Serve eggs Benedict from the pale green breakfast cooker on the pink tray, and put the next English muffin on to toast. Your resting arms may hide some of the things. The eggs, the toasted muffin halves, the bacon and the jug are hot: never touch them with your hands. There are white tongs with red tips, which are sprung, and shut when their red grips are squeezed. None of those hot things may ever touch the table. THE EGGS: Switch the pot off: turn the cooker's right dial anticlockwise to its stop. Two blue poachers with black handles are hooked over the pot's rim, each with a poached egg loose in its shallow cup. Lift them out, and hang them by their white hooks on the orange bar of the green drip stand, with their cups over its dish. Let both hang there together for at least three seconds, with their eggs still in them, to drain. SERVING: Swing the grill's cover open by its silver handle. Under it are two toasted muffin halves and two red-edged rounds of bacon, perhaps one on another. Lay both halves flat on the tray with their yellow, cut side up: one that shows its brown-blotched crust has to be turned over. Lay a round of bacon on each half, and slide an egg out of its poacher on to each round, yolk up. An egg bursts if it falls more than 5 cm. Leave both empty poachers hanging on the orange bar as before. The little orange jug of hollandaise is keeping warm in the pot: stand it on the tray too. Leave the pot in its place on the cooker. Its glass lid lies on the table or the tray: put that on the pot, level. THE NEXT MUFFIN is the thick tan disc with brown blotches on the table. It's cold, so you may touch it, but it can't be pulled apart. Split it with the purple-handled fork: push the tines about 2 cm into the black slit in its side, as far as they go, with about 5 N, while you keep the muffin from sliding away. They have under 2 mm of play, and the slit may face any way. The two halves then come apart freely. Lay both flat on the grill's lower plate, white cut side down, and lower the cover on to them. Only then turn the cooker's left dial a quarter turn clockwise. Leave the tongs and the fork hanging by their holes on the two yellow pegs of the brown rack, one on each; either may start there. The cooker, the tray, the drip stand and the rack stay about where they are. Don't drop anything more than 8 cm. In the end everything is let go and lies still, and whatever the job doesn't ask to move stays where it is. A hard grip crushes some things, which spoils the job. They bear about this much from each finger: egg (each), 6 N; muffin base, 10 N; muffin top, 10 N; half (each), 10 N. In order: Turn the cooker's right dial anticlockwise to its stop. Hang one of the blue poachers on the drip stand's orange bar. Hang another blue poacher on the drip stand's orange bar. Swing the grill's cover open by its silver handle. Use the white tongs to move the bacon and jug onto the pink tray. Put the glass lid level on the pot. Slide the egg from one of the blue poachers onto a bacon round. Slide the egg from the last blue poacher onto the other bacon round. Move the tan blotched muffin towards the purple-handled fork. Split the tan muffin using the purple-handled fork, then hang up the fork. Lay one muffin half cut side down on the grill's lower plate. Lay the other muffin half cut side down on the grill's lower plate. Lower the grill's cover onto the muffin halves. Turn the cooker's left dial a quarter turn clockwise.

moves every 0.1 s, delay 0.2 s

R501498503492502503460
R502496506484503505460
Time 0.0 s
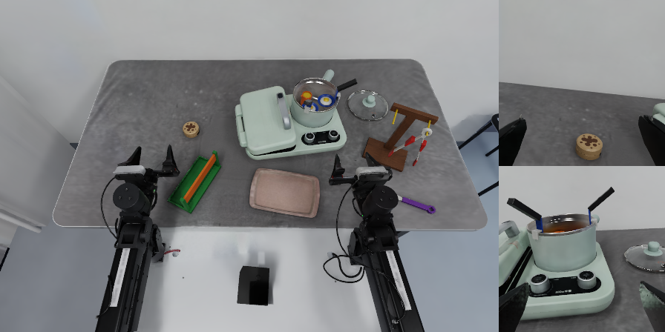C561 R574678357491508599599508509088 L431670359505495600599486494089

R503493512477507507472
R503496516473508508491
R503501523471511507500
R502506527469512505500
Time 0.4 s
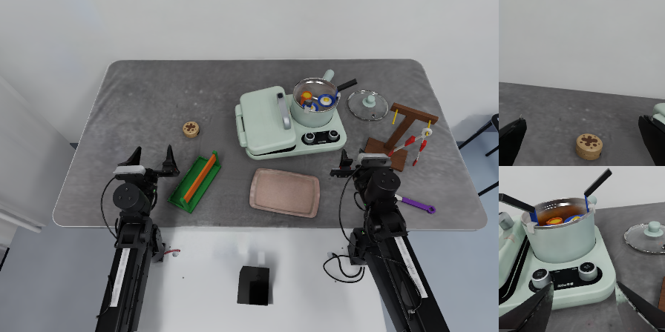C561 R573676360493529596599515503048 L431670359505495600599486494089

R500513532469513502500
R498518535470513500500
R496526536471513497500
R494530536472513495500
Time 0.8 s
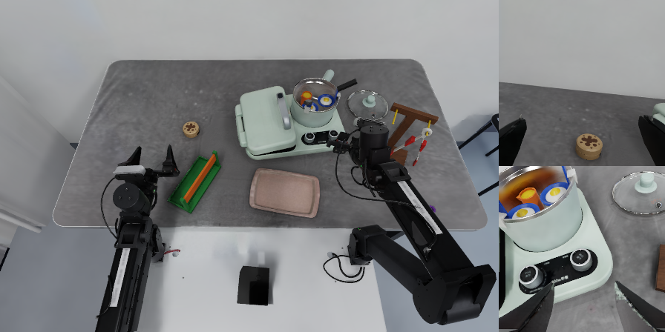C561 R573679373503567574597517481048 L431670359505495600599486494089

R495530529477512494500
R496529523481510493500
R500517511489507495500
R503508503495504497500
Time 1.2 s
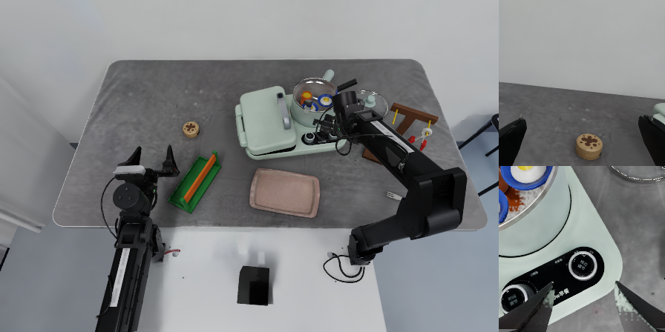C561 R570688385514584552594505467048 L431670359505495600599486494089

R504501499499502498500
R503500500
R503501500
R503501500
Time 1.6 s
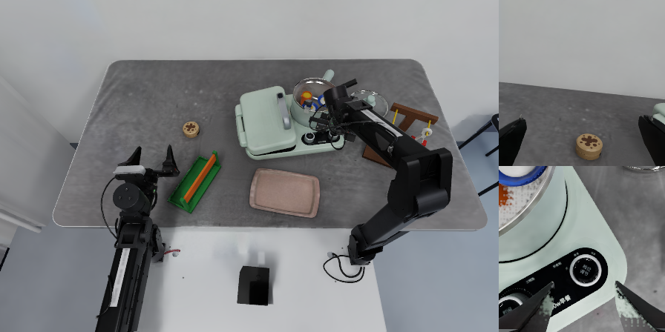C561 R569691387518587546593500463048 L431670359505495600599486494089

R502501500
R502501500
hold
hold
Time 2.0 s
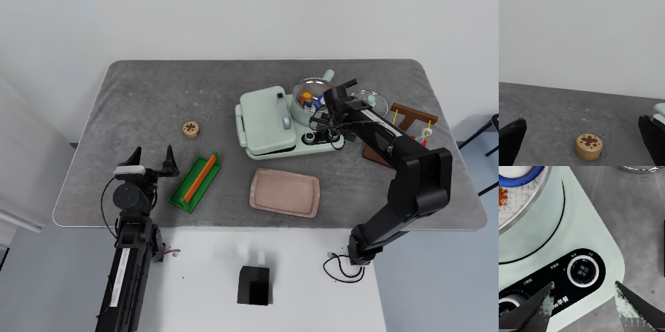C561 R570691387519587545593499463048 L431670359505495600599486494089

hold
R501509504
R502518508
R502522510500501500500
R501520510
R501516508
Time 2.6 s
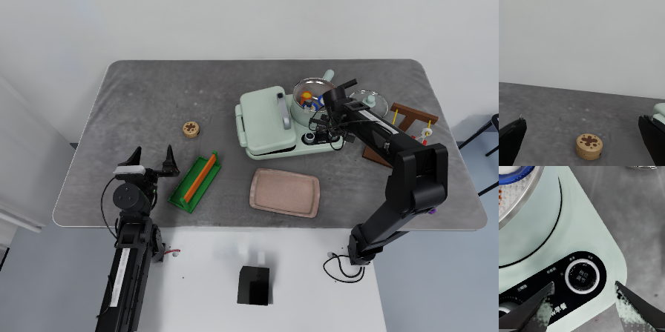C561 R571695388520587544592498462048 L431670359505495600599486494089

R501514506
R500508504
R499503502
R499501501500499500478
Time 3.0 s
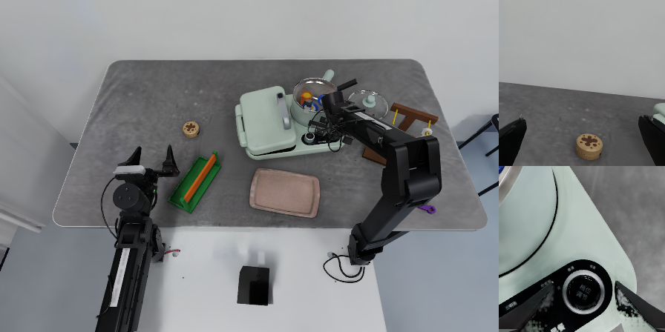C561 R571701391521587544592498460048 L431670359505495600599486494089

R499501500499499500478
R499501500499499500487
R499501500500499500493
R499501500500499500493
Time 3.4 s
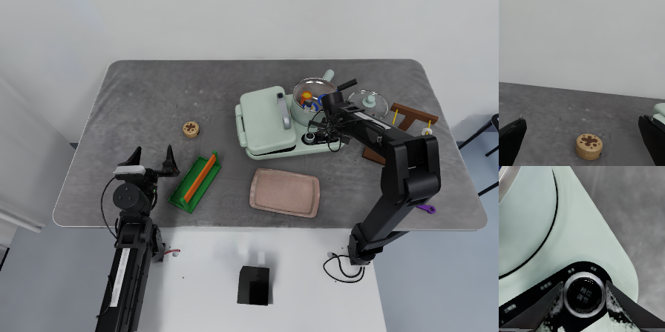C561 R571702391521587544592498460033 L431670359505495600599486494089

R499501501500499500493
R499501500500499500467
hold
hold
hold
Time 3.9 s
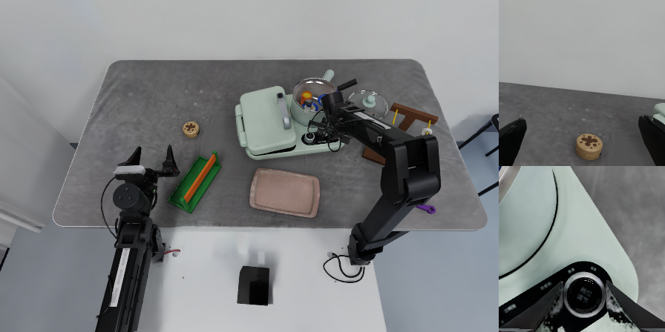C561 R571702391521587544592498461033 L431670359505495600599486494089

hold
R499500501500492501490
R499500501500484501490
R498500501500477501490
R497501501500474501490
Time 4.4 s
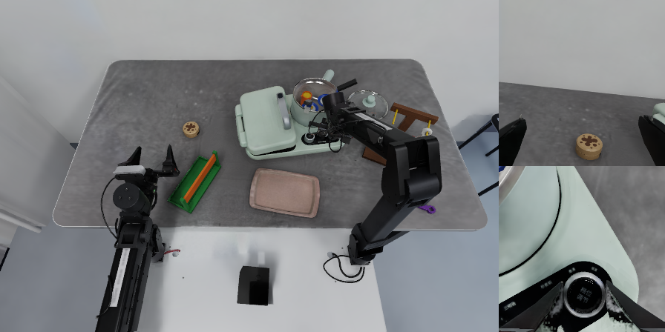C561 R571702391518587545594498466033 L431670359505495600599486494089

R497500501500472501490
R498500500499471501490
R497501500500471501490
R497501500500471501490
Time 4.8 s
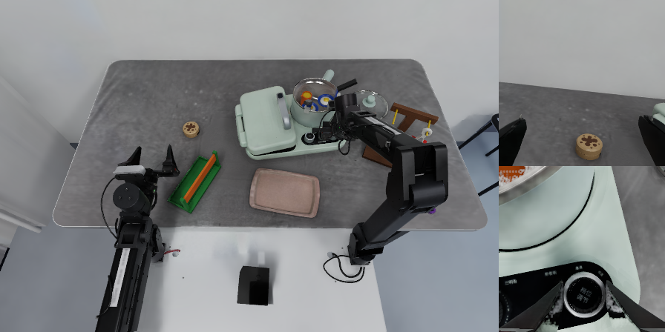C561 R571702391502588548600499499033 L431670359505495600599486494089

R497500500500471501490
R497500500499471501490
R497501500499471502490
R496500499500471502490
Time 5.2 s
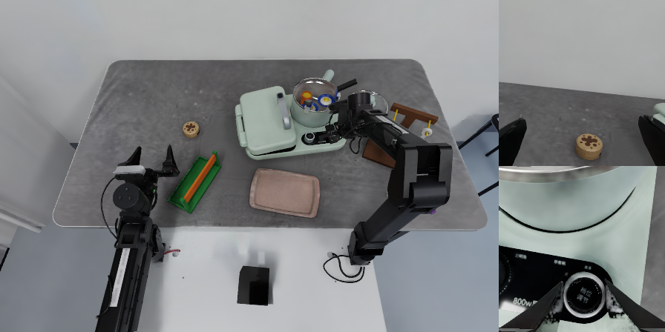C561 R571702391484588545594499535033 L431670359505495600599486494089

R496500499500471502490
R496500499499471502490
R496500499500470502490
R497500498501468501490
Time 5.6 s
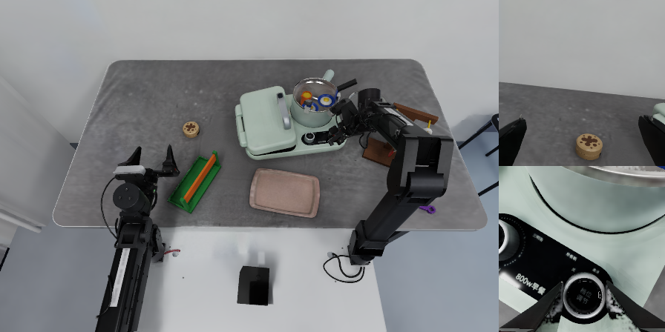C561 R570702391468588536576501565033 L431670359505495600599486494089

R498500497501468500490
R499499497501469500490
R500499496501473499490
R501499496501477499490
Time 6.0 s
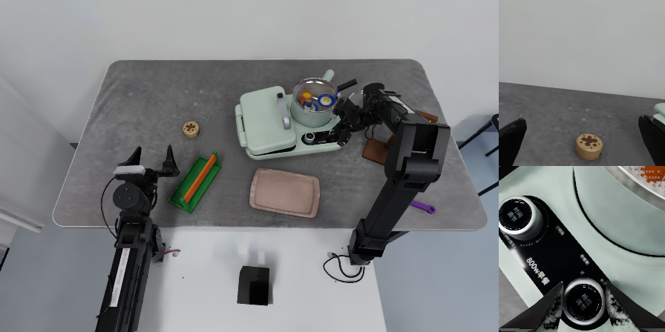C561 R569702391455587519544503590033 L431670359505495600599486494089

R502499497501485499490
R502499497501492500490
R502499498501496499514
R502500498500497499514
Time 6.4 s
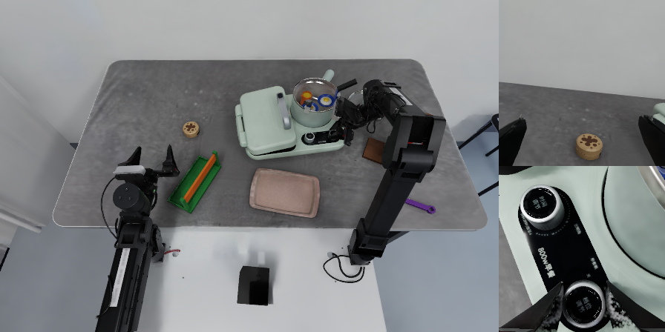C561 R569702391451587511528503596033 L431670359505495600599486494089

R502499498500499499512
R501498497
R500498497
R499499498
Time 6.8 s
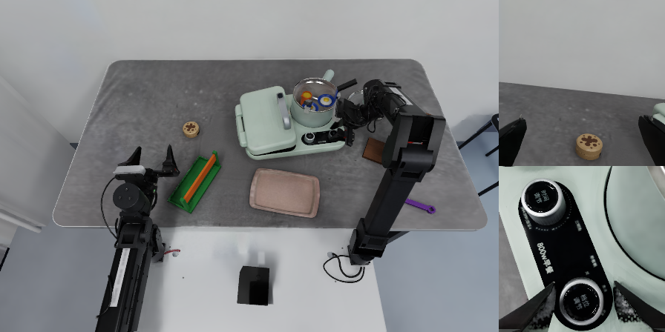C561 R569702391452587511524501597045 L431670359505495600599486494089

R499499498
hold
hold
hold
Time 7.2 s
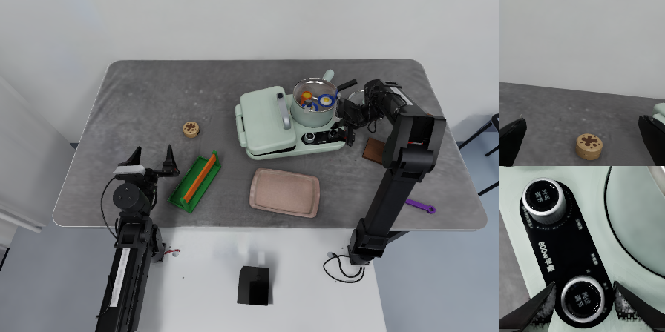C561 R570702391452587511525501597045 L431670359505495600599486494089

hold
R502491499 L496500500492498501500
R506482498 L492500499483496502500
R508476499 L487501496475495503500
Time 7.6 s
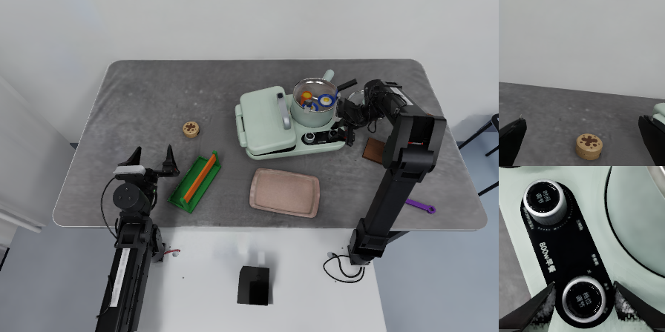C561 R570701390452587510525502597045 L431669359505498600599486495089

R508476498 L484505494470494504500
R501482493502492495494 L485507489467494503500
R495487490504486489494 L487507485466495502500
R490487487508479484500 L486505480465495502500
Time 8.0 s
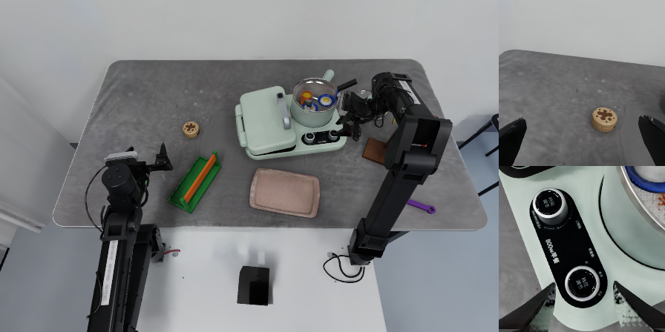C561 R572693390452587511525501597045 L426668358498526596599490505089

R489484486511476482500 L486503477465495501500
R489480486512475480500 L489501473466496500500
R488478487512475479500 L491499471467496499500
R486476491512477477500 L493498472471497498500
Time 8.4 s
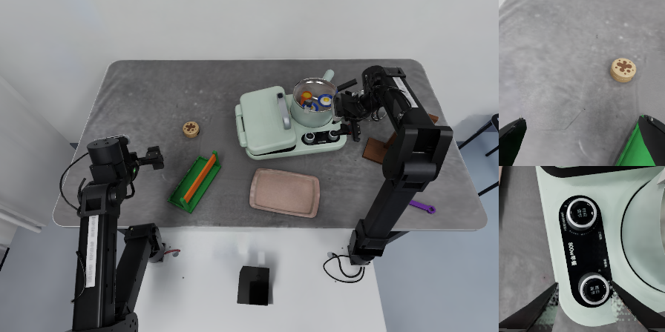C561 R567686385469594511495487599040 L421667351492567573599496515089

R486474495513480475500 L494497475475497498500
R485472499513482473500 L497499483485499499500
R486471502514484471500 L499501491493500500500
R485472505514484471500 L499501496
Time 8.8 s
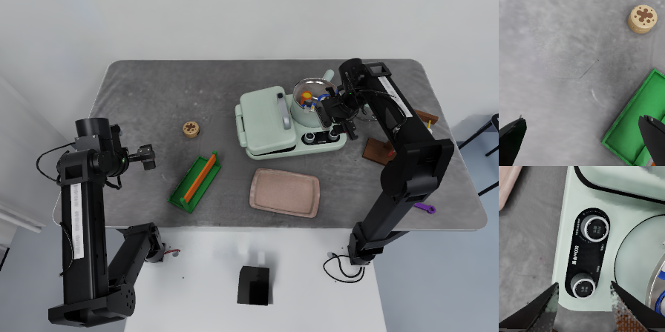C561 R559676382493598520463479590040 L419665343491586550598499519089

R484471507513484472500
R482473511513483472500
R481476514512482472500
R482483520512481473500
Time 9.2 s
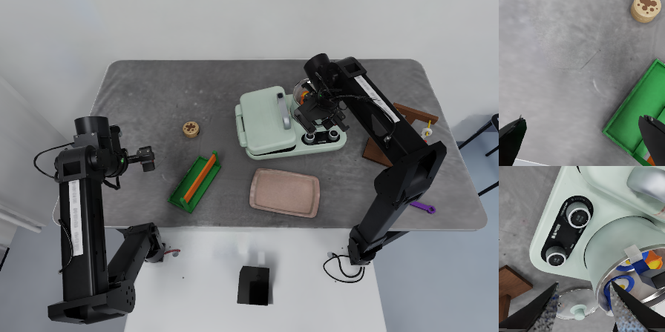C561 R551665384519591537437482576040 L419665342491587549598499519089

R482488524512481474500
R485495526512484478500
R488499526511486481500
R495500518507492488500
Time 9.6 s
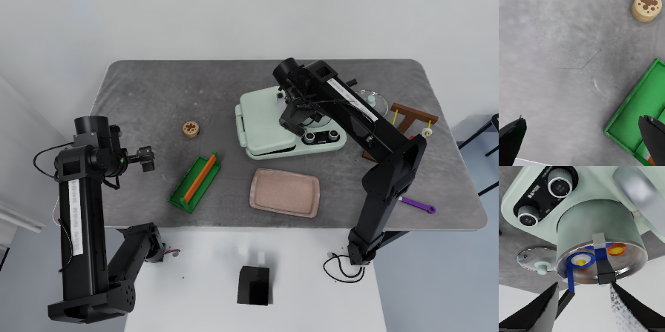C561 R543662391533577554418496556040 L419665342491587548598500519089

R498498510504497494500
R501497504503500497500
R501497503502500498500
R501497502
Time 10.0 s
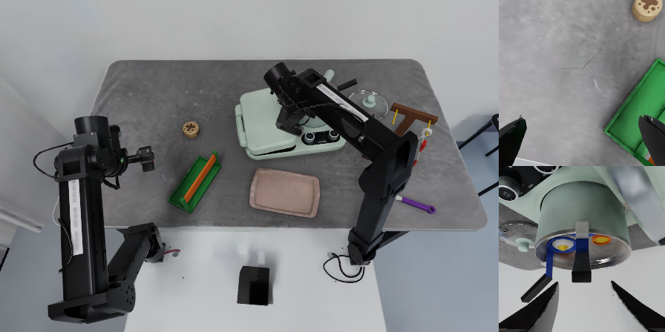C561 R541663395535572560414501551040 L418665342491587548598500519089

R501497502
R501498502
R500498502
hold
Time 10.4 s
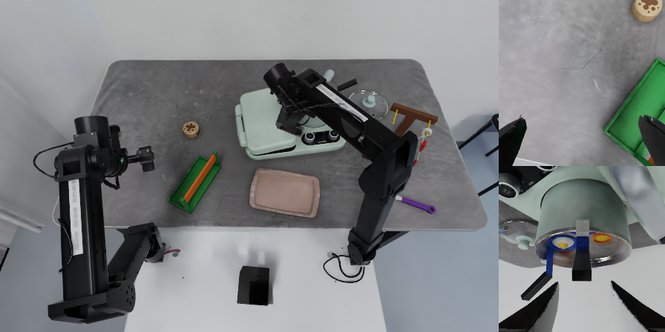C561 R542662395536571560414501550040 L418665342491587548598500519089

hold
hold
hold
R504508504
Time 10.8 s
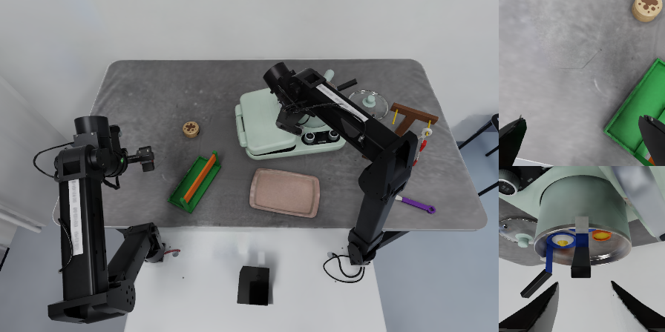C561 R542662395537570561414501550040 L418665342491587548598500519089

R508516509501499500500
R509519512
R507516513
R504512511501499503500
R504511510
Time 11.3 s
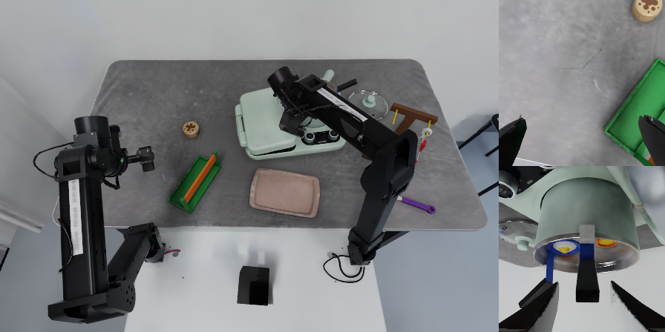C561 R545668398537570561414502550040 L418665342491587548598500519089

R501506506
R500503503
R499502500499499501460
R499502500499499500460
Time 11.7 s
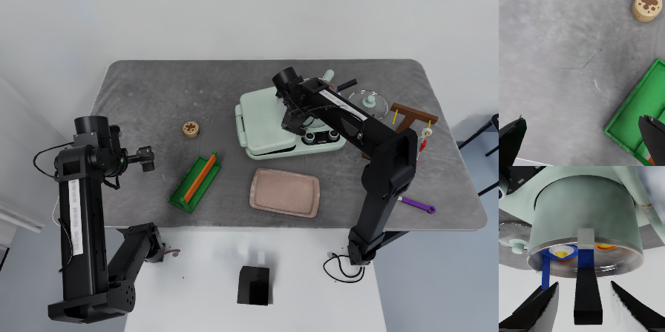C561 R546671401536570562413500550040 L418665342491587548598500519089

R500502500499499500473
R500502500500500500483
R500502500500500501483
R500501500500500501483
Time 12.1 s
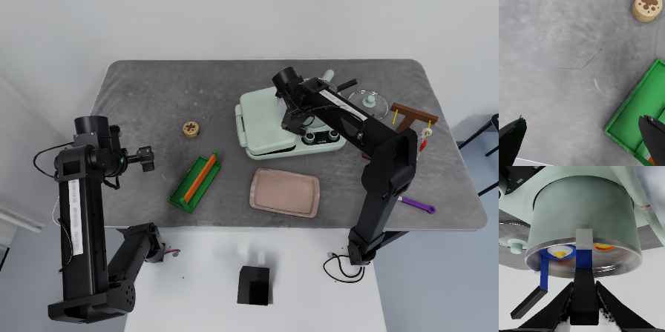C561 R546671401535570562413500549017 L418665342491587548598500519089

R500493500
R501485501
R501475502
R502468502
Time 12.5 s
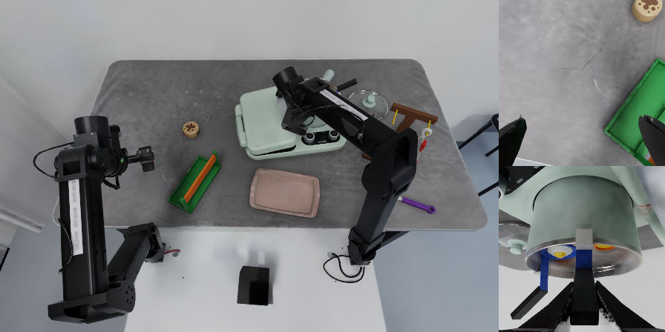C561 R546670401535571561413500549017 L418665342491587548598500519089

R503467501
R503469500
R489476491500495499490
R476483482500490499490
